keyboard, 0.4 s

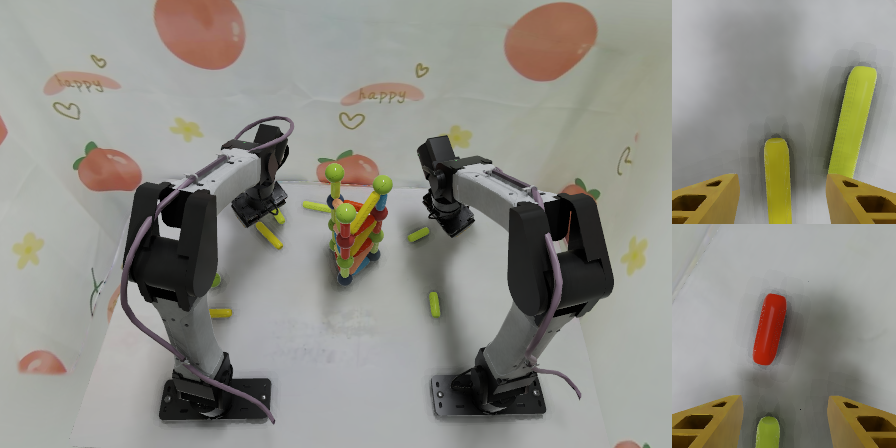R 238 765 487, 26 92 29, 55 10 -83, 43. L -184 765 502, -20 96 21, 76 2 65, 42. Camera 829, -1 85 52, 100 1 0

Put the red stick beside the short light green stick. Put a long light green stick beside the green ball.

R> d1 w12 k1 e4 j1 L> d6 f1 w16 e4
